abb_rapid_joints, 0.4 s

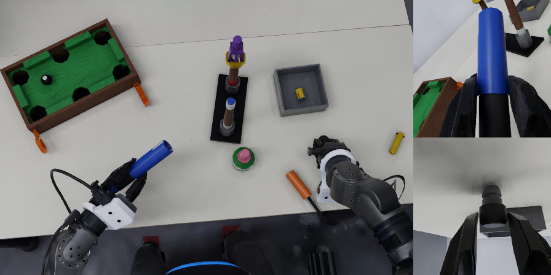R joints -8 -73 15 -16 -85 -33 33, 289 -263 38, 65 -6 -76, 11 99 2, 24. L joints 17 45 1 -36 -8 -1 -24, 249 107 127, 74 -65 -19, -64 -58 -51, 28. Camera 75 -3 946, 26 -3 -96, -10 -100 0
T_ROB_R: MoveAbsJ [-7.9,-72.6,14.9,-15.7,-84.5,-32.7,33.3], vmax, fine, tool0;
T_ROB_R: g_MoveTo 23.7;
T_ROB_L: MoveAbsJ [17.0,44.8,1.1,-36.2,-7.6,-1.1,-24.1], vmax, fine, tool0;
T_ROB_L: g_MoveTo 27.8;

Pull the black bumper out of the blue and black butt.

T_ROB_R: MoveAbsJ [-7.6,-72.5,15.5,-15.1,-85.8,-32.4,32.9], vmax, fine, tool0;
T_ROB_R: g_MoveTo 0.0;
T_ROB_L: g_MoveTo 0.0;
